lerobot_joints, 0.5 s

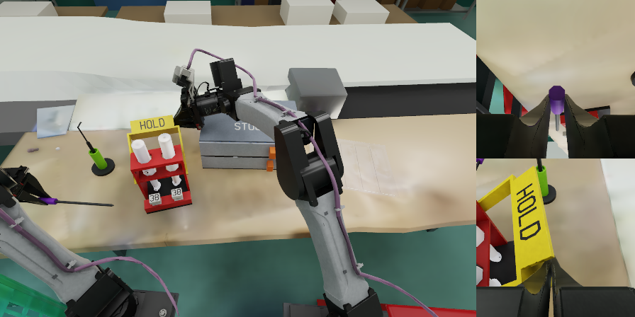R joints 31 139 119 -12 -64 -27, 433 201 152, -14 96 -23, 99 14 -3, 0. L joints 58 117 92 -72 8 -32, 209 492 74, 6 -16 -99, 100 3 6, 14. Camera -69 -6 628, 64 3 -77, 7 -100 2
{"right_j1.pos": 30.7, "right_j2.pos": 139.4, "right_j3.pos": 119.3, "right_j4.pos": -11.6, "right_j5.pos": -64.0, "right_j6.pos": -27.1, "right_grip.pos": 0, "left_j1.pos": 58.4, "left_j2.pos": 116.6, "left_j3.pos": 92.5, "left_j4.pos": -71.7, "left_j5.pos": 7.8, "left_j6.pos": -32.5, "left_grip.pos": 16}

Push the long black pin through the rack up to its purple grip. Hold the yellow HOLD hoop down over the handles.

{"right_j1.pos": 31.7, "right_j2.pos": 124.8, "right_j3.pos": 107.6, "right_j4.pos": -12.4, "right_j5.pos": -64.1, "right_j6.pos": -25.8, "right_grip.pos": 0, "left_j1.pos": 61.8, "left_j2.pos": 96.8, "left_j3.pos": 79.0, "left_j4.pos": -68.5, "left_j5.pos": 17.6, "left_j6.pos": -46.0, "left_grip.pos": 0}
